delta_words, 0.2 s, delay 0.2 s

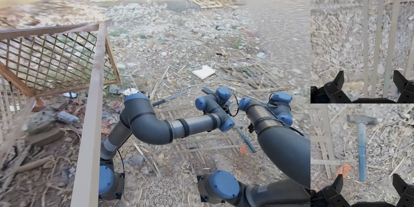R 695 773 408, 10 99 -11, 98 -7 19, 87. L 378 786 491, 0 100 0, 18 0 -98, 87. Camera 920, -1 76 65, 100 1 0

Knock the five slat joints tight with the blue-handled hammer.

done
